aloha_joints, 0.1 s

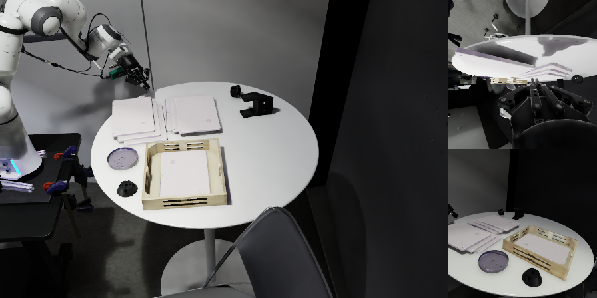R joints 28 27 30 -112 -70 96 141, 483 326 75, 60 -63 -50, 73 69 0, 7. Camera 828 -1202 1006, 0 76 -65, 100 0 0
[0.496, 0.477, 0.523, -1.959, -1.230, 1.668, 2.459, 0.08]

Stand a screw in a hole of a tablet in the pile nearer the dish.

[0.498, 0.462, 0.523, -1.969, -1.223, 1.659, 2.447, 0.08]
